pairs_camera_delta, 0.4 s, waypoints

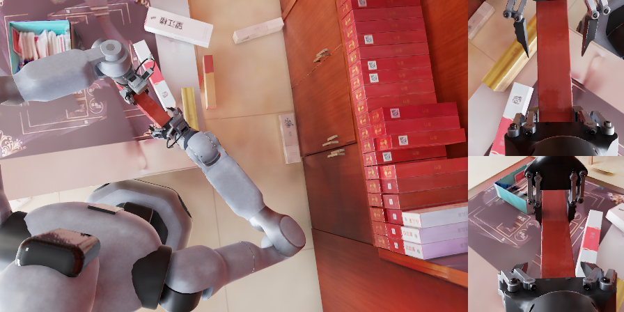R -267 -138 1303, -59 -40 70, 68 -71 17, 85. L -327 -200 1306, 2 24 97, -69 71 -17, 47. Camera 1573, 15 -9 -98

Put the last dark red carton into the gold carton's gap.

R: position x=-7 y=-6 z=+11 rotation rx=+0.0 ry=+0.2 rz=+0.1 grip=+1 | L: position x=+0 y=+1 z=+1 rotation rx=-0.2 ry=+0.1 rz=-0.2 grip=-15
